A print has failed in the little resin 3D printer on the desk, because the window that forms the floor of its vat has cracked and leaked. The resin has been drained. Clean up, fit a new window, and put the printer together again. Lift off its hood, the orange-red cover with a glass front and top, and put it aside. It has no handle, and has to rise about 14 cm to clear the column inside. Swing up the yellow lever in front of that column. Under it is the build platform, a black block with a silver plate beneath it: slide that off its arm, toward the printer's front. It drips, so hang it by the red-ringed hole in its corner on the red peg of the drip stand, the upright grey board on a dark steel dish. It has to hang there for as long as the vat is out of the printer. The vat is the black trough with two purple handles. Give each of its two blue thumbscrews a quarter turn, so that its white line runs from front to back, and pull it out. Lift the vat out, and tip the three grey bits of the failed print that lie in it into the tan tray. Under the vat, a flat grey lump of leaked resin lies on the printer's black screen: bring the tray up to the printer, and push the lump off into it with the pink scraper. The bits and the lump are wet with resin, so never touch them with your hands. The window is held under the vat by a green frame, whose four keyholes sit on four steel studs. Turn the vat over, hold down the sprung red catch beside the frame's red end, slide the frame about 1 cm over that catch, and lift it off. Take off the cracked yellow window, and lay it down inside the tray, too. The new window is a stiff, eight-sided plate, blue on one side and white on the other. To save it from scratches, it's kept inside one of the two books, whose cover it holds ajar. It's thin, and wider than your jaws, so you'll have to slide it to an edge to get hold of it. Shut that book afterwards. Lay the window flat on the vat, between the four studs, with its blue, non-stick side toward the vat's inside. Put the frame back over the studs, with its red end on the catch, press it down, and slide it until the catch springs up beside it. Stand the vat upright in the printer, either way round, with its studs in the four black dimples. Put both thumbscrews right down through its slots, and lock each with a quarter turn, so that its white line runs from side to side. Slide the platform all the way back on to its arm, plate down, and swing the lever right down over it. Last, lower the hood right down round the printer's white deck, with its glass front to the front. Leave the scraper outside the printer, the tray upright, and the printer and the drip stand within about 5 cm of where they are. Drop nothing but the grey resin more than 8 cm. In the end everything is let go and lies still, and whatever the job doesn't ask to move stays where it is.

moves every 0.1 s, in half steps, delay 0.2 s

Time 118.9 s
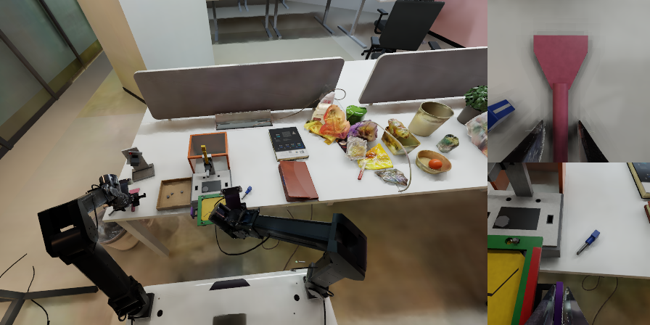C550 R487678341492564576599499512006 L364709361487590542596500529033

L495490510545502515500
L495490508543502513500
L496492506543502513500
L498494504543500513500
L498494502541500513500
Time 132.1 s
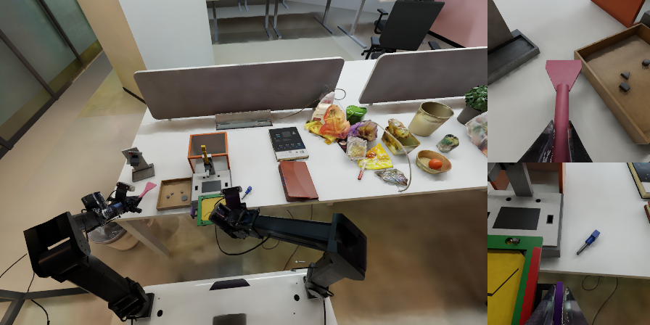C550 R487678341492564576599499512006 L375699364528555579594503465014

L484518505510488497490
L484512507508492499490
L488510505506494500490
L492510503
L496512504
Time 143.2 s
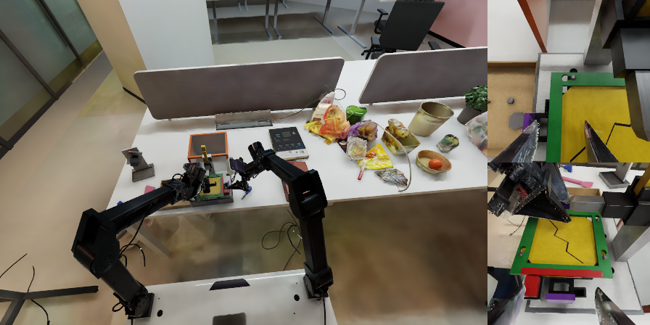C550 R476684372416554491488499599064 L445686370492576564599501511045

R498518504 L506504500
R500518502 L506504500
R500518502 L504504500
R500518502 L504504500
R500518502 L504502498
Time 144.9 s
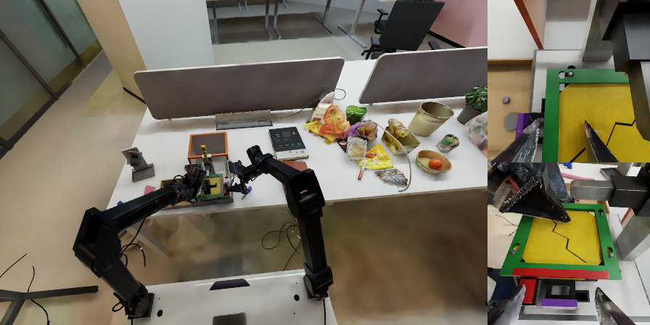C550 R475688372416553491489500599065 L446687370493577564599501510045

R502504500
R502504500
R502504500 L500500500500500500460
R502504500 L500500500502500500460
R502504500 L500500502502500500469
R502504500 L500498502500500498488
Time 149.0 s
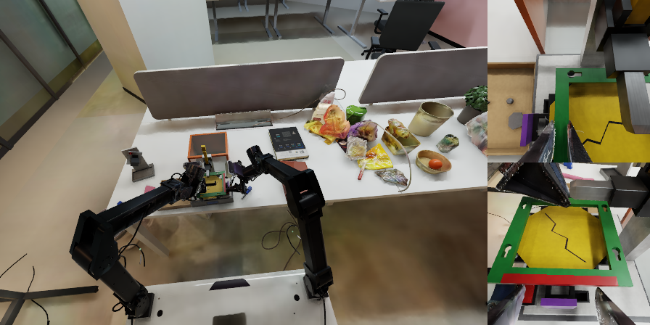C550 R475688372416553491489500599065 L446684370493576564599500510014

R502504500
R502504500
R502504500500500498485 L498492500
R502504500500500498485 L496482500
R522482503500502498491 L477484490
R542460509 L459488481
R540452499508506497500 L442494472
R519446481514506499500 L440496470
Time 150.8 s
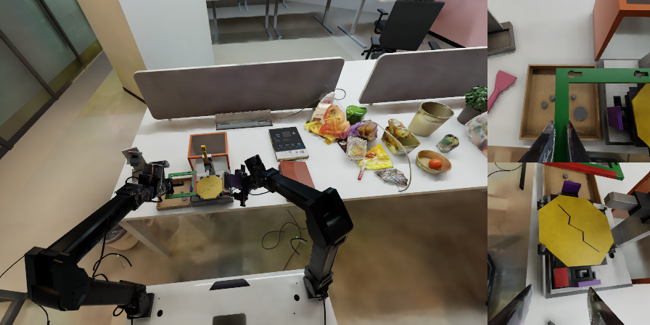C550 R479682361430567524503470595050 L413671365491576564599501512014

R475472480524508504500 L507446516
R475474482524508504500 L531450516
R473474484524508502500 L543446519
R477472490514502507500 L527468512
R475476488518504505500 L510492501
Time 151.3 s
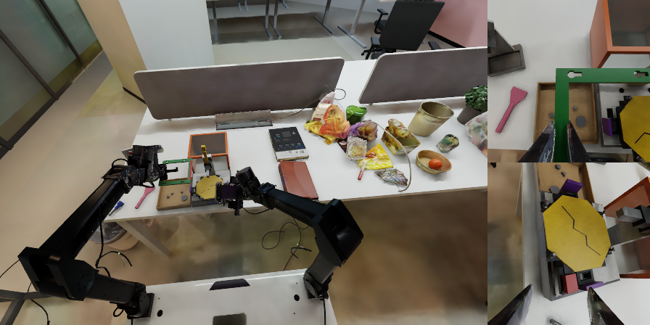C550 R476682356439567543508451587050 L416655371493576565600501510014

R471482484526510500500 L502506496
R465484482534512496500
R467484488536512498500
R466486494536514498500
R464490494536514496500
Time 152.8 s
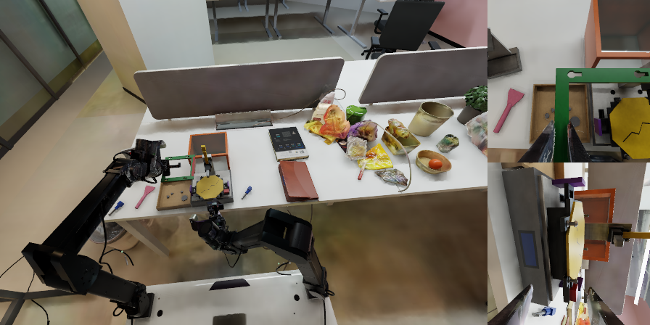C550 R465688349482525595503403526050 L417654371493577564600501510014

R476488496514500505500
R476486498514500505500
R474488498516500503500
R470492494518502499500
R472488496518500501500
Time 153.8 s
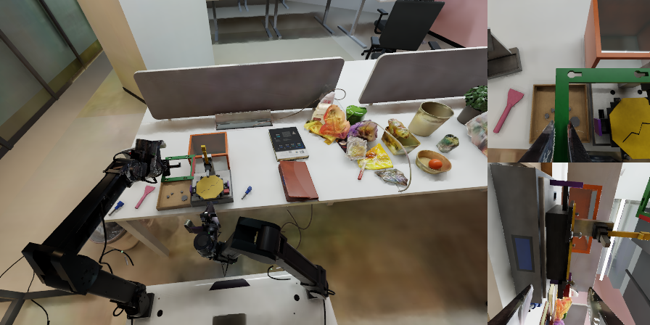C550 R461690347494506600495400505050 L417654371493577564600501510014

R480486501501490508500
R484488501501492508500
R490492501500494504500
R494494502
R498496502
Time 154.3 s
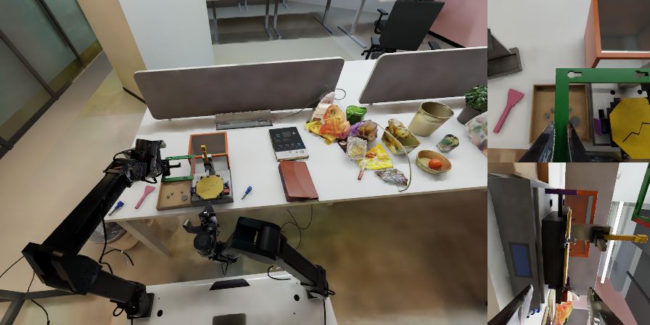C550 R459689347490505599498400505050 L417654371493577564600501510014

hold
hold
hold
hold
R499500518500498500484
R498500532500496500484
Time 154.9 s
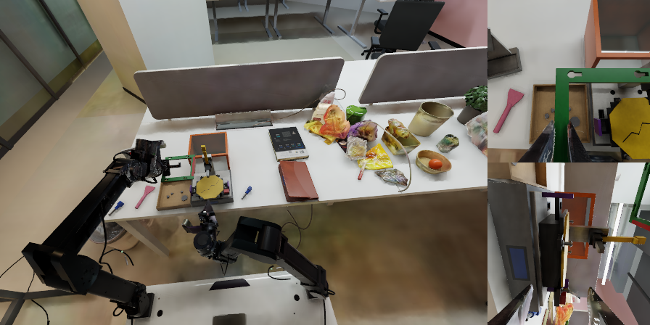C550 R459688347489505599499400505050 L417654371493577564600501510014

R499498538500496500491
R498500524
R495502518
R495504516
R495506518
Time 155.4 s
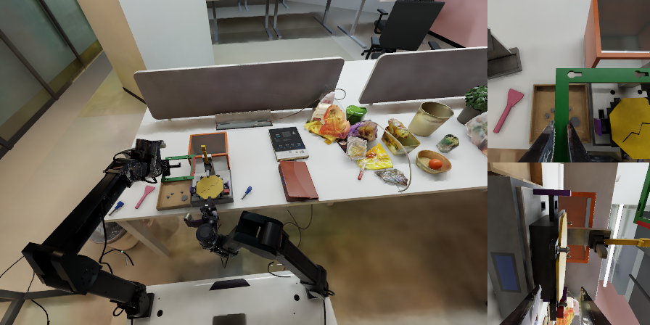C550 R459687354487505599500400505034 L417654371493577564600501510014

R497508516
R497508514
R497508516
R497508514
R498508506
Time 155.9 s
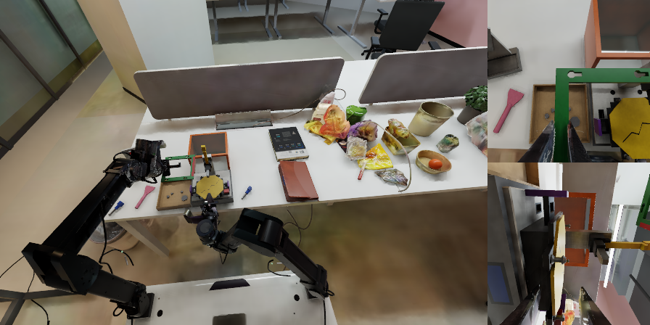C550 R458687358487505599500400505034 L417654371493577564600501510014

R498508500
R498508500
R498506500
R498506500
R500504500
hold
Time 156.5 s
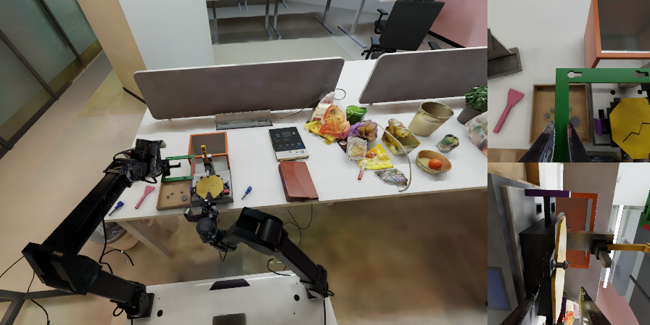C550 R458688359487506599499400506034 L417654371493577564600501510014

hold
hold
R500502500502500500466
R500500500502500500466
R500498500500500502481
hold
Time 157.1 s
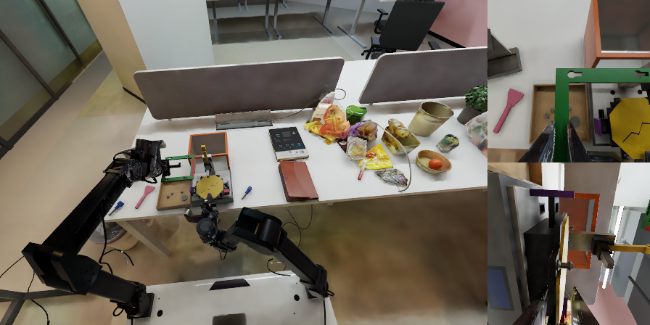C550 R458688359487505599499400505003 L417654371493577564600501510014

R500504498
R500504498
R500494498502500500498
R500482498506500500498
R500470498508500501498
R498460498510500503498
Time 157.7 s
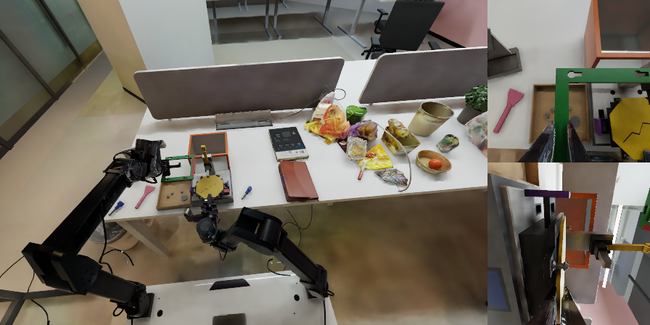C550 R458688359487504599499400504003 L417654371493577564600501510014

R498448498508500505498
R498436498506500506498
R491450485504500506498
R484470475
R465482458502498502498
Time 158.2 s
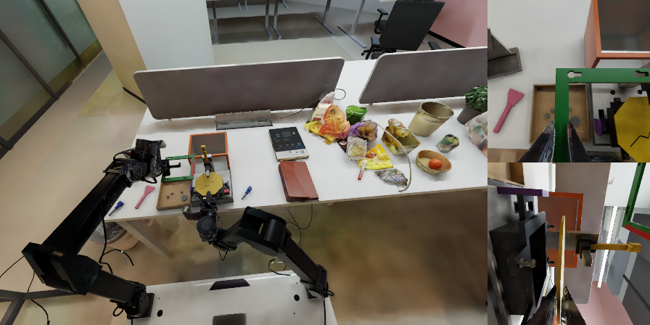C550 R458680358487501599499400501003 L417654371493577564600501510014

R455482449500498502498
R461486455
R454494469494494500498
R439492480490490499498
R427492479488486499498
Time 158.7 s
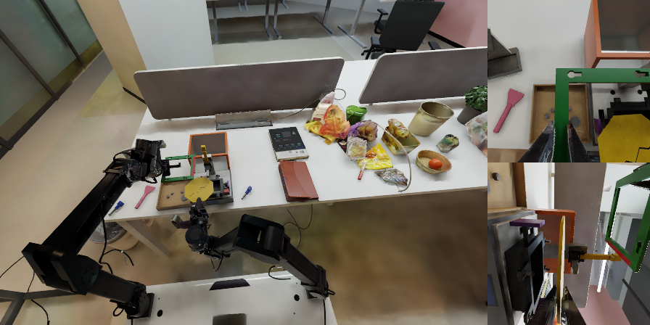C550 R448678348483503598497400503003 L417654371493577564600501510014

R447494482492490501498
R449498485490488499498
R437496486488486499498
R421492479486482499498
R445496482490488499498
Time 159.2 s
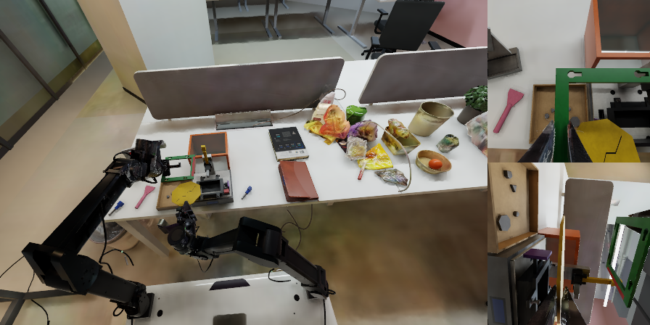C550 R434678345473513596493401512003 L417654371493577564600501510014

R448502497488486497498
R437504512484484497498
R437502514484482499498
R462512536486484499498
R480520559488486497498
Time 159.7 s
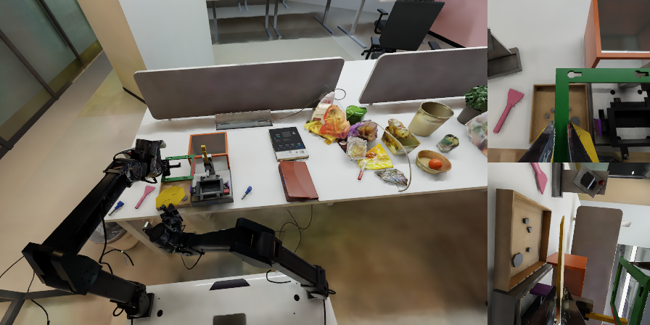C550 R419679344462526589487403522003 L417654371493577564600501510014

R485518569490486499498
R491504546496492502498
R492498532498492502498
R490496525500492502498
R496496534500494502498
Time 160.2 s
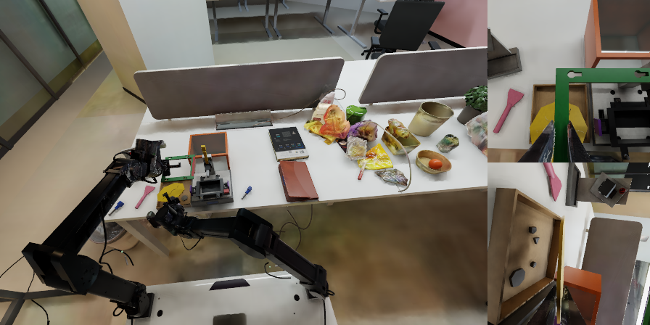C550 R417686355455535582481406530003 L417654371493577564600501510014

R500496536
R496492528502496504498
R493490518502496504498
R493486518502496504498
R495486518
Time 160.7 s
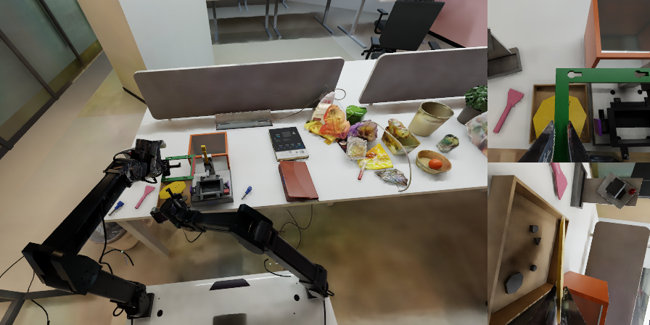C550 R418689361453538579479408532003 L417654371493577564600501510014

R495488520
R495490520502498504498
R495486514
R495482508504498504498
R494482504506500504498
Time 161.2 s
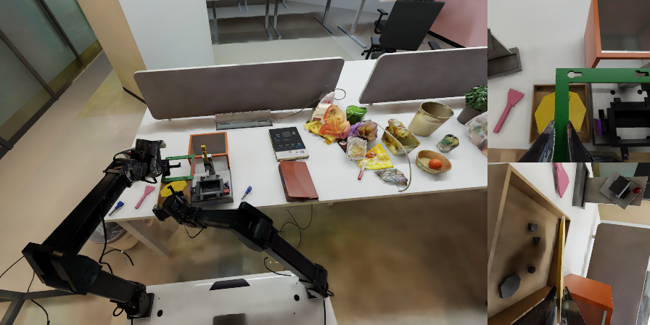C550 R418690364452540578478408534003 L417654371493577564600501510014

R494482504506500504498
R494480504504500504498
R494480504504500506498
R494484504504500504498
R496488502
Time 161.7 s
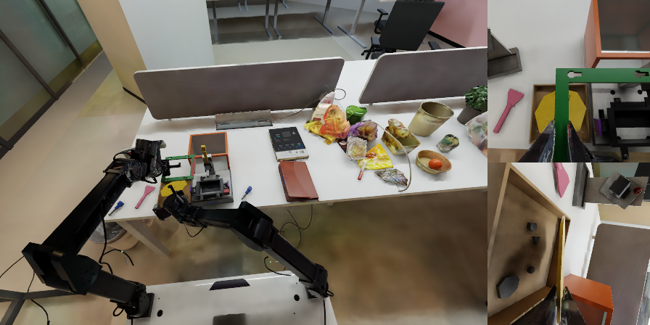C550 R418690365451539578479408533003 L417654371493577564600501510014

R498492502
hold
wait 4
R498510494504500500498
R495522490508498501498
R495524488508498499498
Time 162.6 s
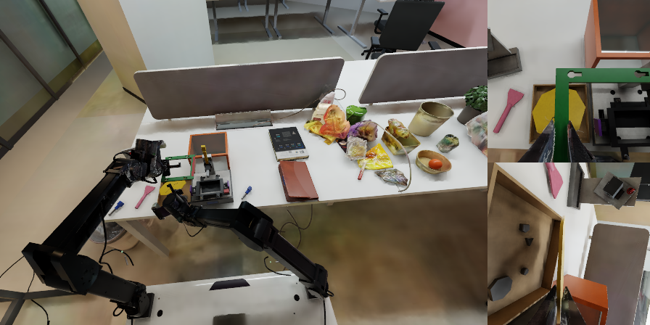C550 R417688365451536579480407531003 L417654371493577564600501510014

R498526494
R502520500
R504520502
R504524502
R504524502
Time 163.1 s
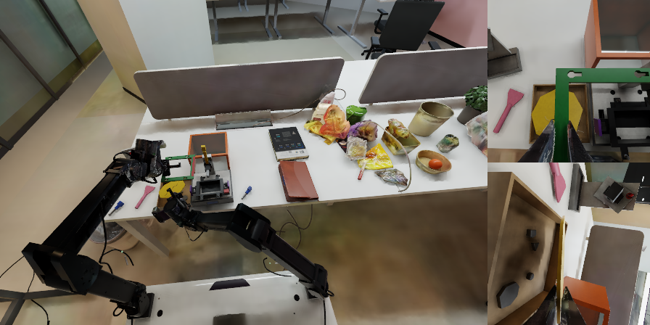C550 R416692363450533580480406527003 L417654371493577564600501510014

R504524502
R504522502
R504514502
R504508502
R504508502
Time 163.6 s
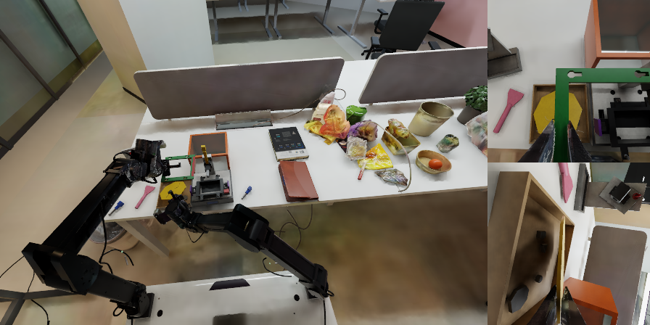C550 R416695363450534580480406527003 L417654371493577564600501510014

R504508502
R504508502
R502506500
R500504500
hold
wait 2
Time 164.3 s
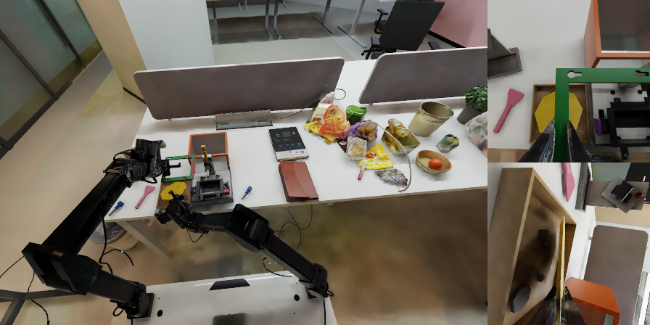C550 R417696364450534580480406527003 L417654371493577564600501510014

hold
R500500500498500500520
R500500500498500500520
R500500500500500502514
hold
hold
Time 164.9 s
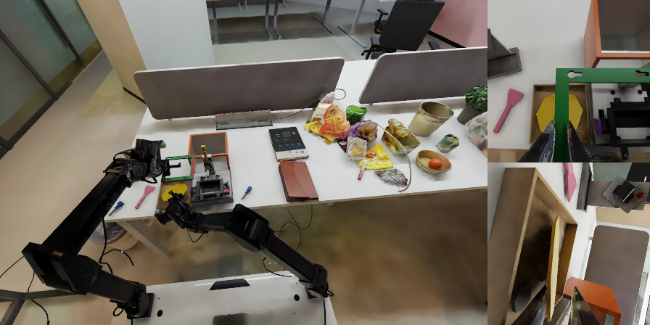C550 R417696364450534580479406527021 L417654371493577564600501510014

hold
hold
R498504504486500493500
R497506510473502486500
R499510508469500484500
R504522504471500484500
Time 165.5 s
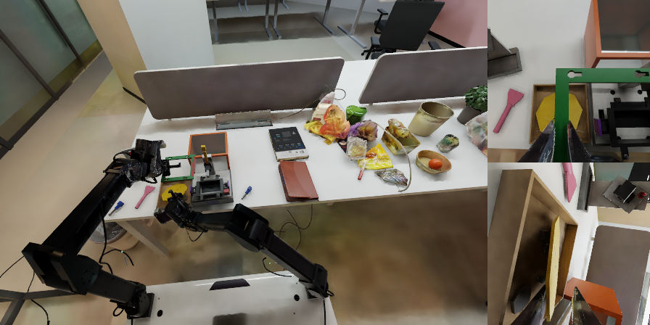C550 R415695364451540578478408534022 L417654371493577564600501510014

R506530496473500482500
R505526490475498482500
R507524488471498480500
R509526489464498476500
R513526489471500480500
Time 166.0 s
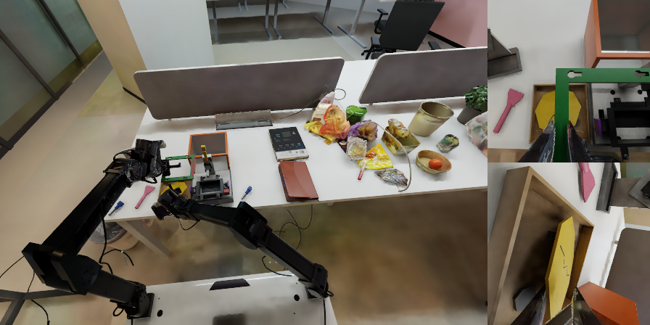C550 R415697365457560568469420551022 L417654371493577564600501510014

R517526487479500485500
R511512485489498489500
R509496481492498493500
R514478475
R518462465
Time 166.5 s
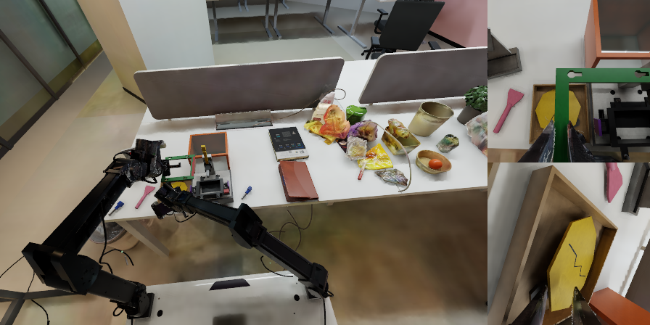C550 R417700364464573558462431562022 L417654371493577564600501510014

R525440456506502506500
R533430450513506511500
R554420447509520515500
R568416446501530518500
R582416449497538518500
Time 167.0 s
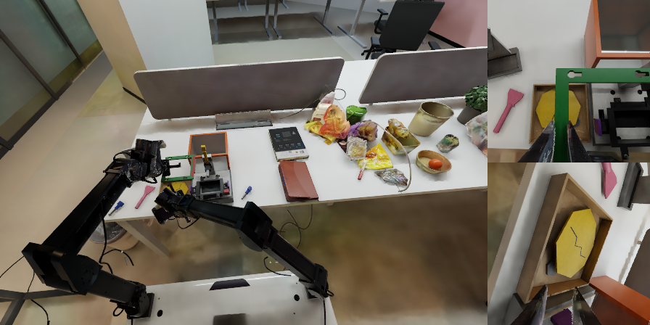C550 R425689353464570562467428561022 L417654371493577564600501510014

R588424448493540516500
R592430444491542513500
R594432444489542511500
R596432444491542511500
R598434444491542511500
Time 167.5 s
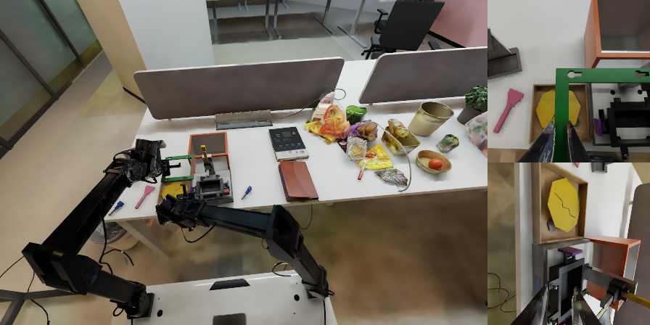C550 R444669341474568569497428570022 L417654371493577564600501510014

R591448458495540512500
R584462469497540512500
R559478484499530508500
R557488492503530508500
R562492498507534513500
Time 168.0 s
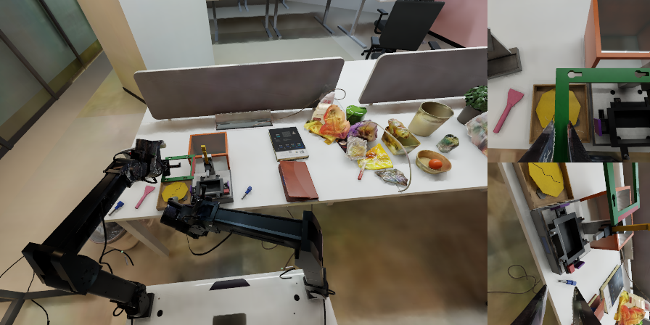C550 R461657332486568572526433569022 L417654371493577564600501510014

R570492507511538517500
R567496510513540519500
R563500514513540519500
R563500516513540517500
R563498516515540517500
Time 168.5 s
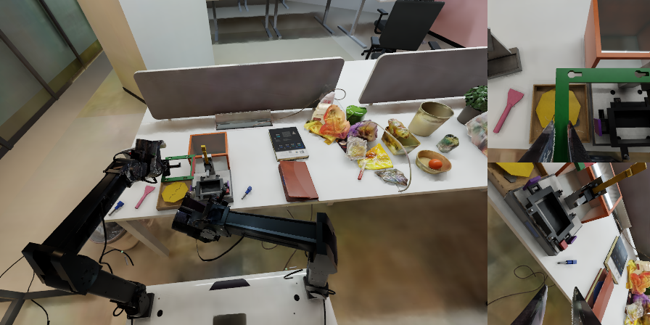C550 R474657332498563578553435554022 L417654371493577564600501510014

R565498514515540517500
R565500514515540517500
R565500514515540517500
R565500514515540517500
R565498512517540517500
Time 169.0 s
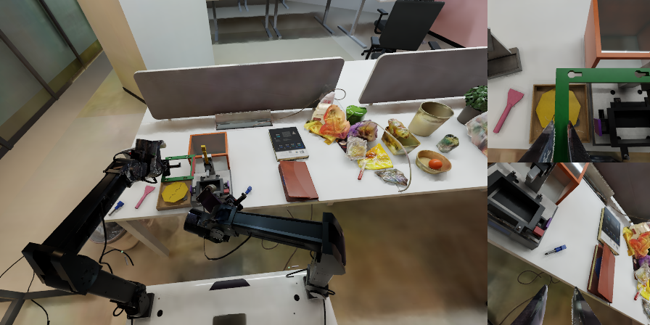C550 R487658335513556582577442528022 L417654371493577564600501510014

R565498512517538517500
R565498512517538517500
R565496512515538517500
R565496512515538515500
R565496512515538515500
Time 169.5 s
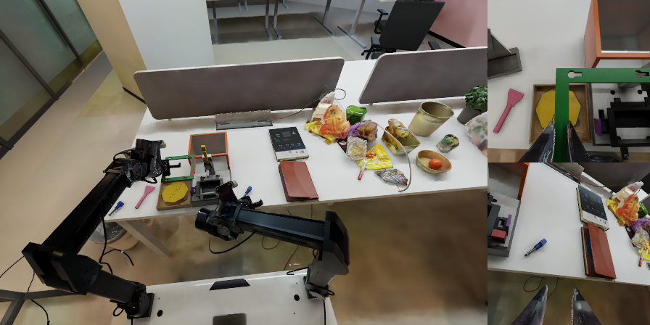C550 R500659338529552581590456497022 L417654371493577564600501510014

R565498512515538513500
R565498510515538513500
R565496510515538513500
R565496510515538515500
R563498510515536515500
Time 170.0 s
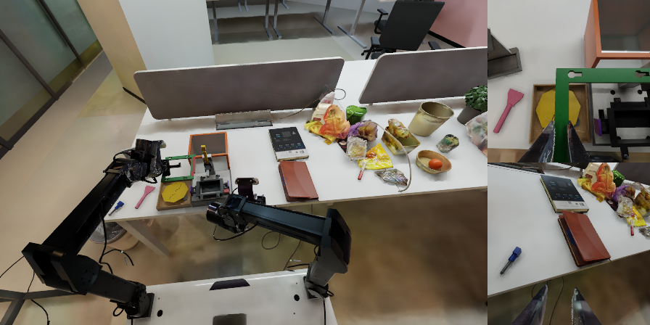C550 R513660341545550574589473465022 L417654371493577564600501510014

R561502512515536513500
R559508514513536513500
R555520524515534513500
R548532533517534513500
R531542542517528511500
